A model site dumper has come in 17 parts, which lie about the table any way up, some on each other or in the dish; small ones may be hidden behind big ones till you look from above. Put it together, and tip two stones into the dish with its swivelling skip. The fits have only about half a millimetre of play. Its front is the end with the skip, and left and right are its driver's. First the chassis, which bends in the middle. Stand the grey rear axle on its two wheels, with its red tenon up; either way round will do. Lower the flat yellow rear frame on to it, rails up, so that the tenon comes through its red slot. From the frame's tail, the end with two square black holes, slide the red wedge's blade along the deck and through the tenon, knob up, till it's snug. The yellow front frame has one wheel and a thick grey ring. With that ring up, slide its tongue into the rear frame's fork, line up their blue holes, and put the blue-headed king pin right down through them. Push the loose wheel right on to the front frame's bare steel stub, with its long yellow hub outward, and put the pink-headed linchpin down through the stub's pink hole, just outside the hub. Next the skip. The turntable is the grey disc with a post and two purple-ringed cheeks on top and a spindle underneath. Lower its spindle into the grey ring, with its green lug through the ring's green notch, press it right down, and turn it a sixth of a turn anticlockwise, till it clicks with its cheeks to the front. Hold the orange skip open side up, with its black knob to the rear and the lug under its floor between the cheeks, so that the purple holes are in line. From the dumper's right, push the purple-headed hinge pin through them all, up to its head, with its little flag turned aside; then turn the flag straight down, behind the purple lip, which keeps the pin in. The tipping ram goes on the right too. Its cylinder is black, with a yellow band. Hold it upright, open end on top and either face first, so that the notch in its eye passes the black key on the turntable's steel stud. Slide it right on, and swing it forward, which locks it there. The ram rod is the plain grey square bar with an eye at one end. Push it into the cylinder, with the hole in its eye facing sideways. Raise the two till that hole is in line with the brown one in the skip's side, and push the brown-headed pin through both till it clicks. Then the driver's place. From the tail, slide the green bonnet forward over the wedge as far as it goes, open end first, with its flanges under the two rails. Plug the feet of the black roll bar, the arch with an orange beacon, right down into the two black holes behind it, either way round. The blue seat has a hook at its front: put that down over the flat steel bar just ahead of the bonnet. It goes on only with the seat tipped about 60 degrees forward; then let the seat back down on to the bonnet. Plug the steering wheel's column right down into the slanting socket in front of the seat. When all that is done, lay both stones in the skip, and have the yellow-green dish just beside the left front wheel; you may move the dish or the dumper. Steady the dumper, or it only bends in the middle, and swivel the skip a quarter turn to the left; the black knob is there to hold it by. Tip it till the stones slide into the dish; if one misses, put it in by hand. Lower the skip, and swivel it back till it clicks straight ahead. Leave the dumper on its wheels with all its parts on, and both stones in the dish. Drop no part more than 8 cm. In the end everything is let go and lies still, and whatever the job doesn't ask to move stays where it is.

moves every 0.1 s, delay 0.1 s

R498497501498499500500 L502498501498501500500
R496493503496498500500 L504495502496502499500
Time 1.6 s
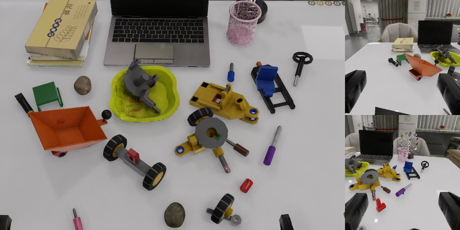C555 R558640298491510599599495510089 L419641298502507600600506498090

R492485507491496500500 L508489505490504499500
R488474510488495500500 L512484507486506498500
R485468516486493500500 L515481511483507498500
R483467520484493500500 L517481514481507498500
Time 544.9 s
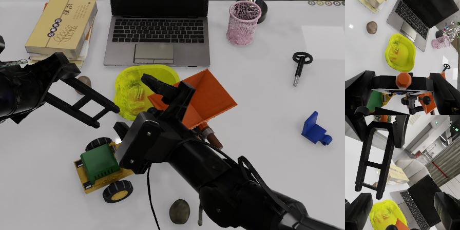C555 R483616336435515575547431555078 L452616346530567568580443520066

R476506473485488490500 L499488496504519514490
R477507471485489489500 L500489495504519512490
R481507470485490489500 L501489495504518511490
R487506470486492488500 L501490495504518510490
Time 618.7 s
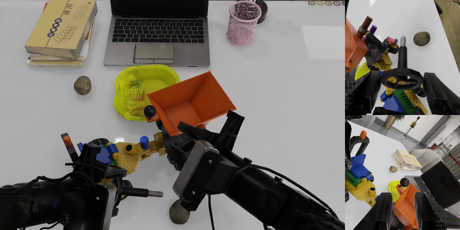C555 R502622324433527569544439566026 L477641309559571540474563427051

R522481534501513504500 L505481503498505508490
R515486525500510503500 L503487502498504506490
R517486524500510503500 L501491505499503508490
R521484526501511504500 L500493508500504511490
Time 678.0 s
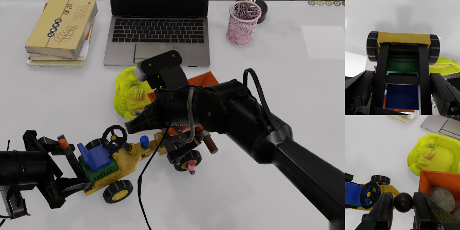C555 R489635346448572546579519559024 L455656328563569536452499587066

R511483509501504500490
R515480511503504500490
R518478513504505500490
R522476515506504499490
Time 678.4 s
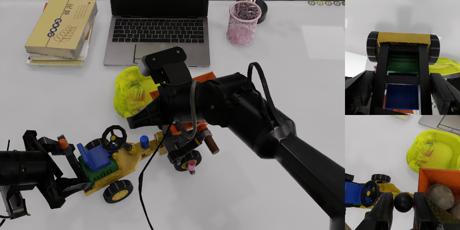C555 R490634346449574544581523555024 L455656328563569536452499588066

R523475516507504499490
R523476516508503498490
R523476516509503498490
R523477516509502497490
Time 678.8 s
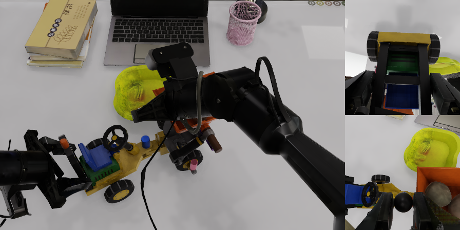C555 R493632347450575543582526551024 L456656328564569535452499588066

R522478516509502497490
R522479516509502497490
R520481515509502497490
R518482514509501497490
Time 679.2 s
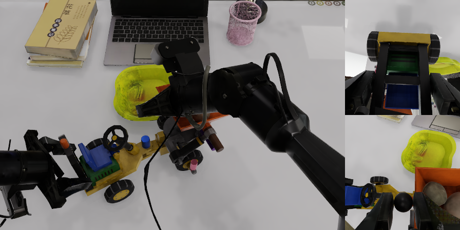C555 R495630348450574545583526549024 L456656328564569535452499588066

R516484513509501496490
R514485512508500496490
R513486511508500496490
R514486511508500496490
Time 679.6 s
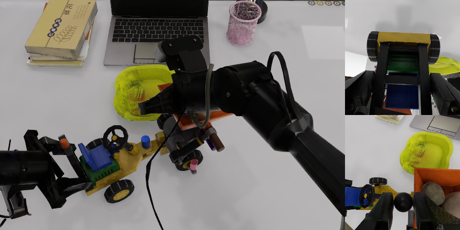C555 R496629348451574545583525549023 L456656328564569535452499588066

R512487511508500497490
R509489509507500498490
R506492507505500498490
R502495504503500500490
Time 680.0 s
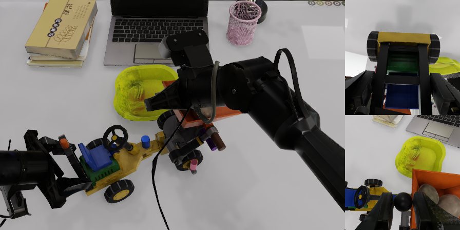C555 R499627350453573549584520550024 L456655328564569535452499588066

R498498502
R496500500
R495501498
R495502496
